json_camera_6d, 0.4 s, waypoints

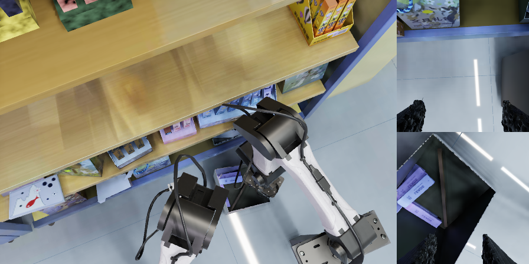R 184 156 1305, 2 27 96, 85 51 -16, 39. L -35 192 1203, -14 -22 96, 95 -31 7, 64. Camera 1470, 0 -25 -97
{"right": {"position": [0.184, 0.156, 1.305], "rotation": [0.531, -0.818, 0.220, 0.847, 0.506, -0.164], "gripper": 0.039}, "left": {"position": [-0.035, 0.192, 1.203], "rotation": [-0.281, -0.925, -0.256, 0.950, -0.306, 0.065], "gripper": 0.064}}

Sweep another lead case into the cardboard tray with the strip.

{"right": {"position": [0.182, 0.146, 1.298], "rotation": [0.509, -0.835, 0.209, 0.861, 0.490, -0.135], "gripper": 0.040}, "left": {"position": [-0.037, 0.194, 1.204], "rotation": [-0.279, -0.925, -0.256, 0.950, -0.305, 0.067], "gripper": 0.065}}
